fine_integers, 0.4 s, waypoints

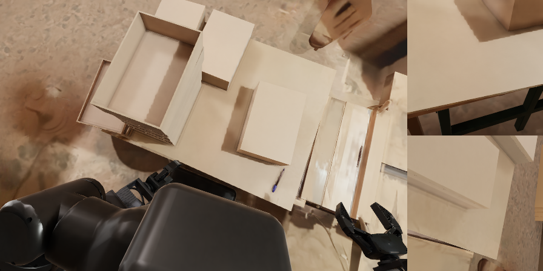R 264 -445 320, 75 32 -57, 38 -92 -2, 103. L 127 139 125, 62 -31 -72, -70 19 -69, 103. Camera 157 29 951, 18 7 -98, 39 -92 0
26443,-44477,32002,-25792,-4991,-13372,10300,12731,13868,12466,-15463,21299,-9428,10300

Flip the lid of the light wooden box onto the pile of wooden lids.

26443,-44477,32002,-25792,-4991,-13372,10300,23163,6081,11908,-16359,16517,-13104,10300
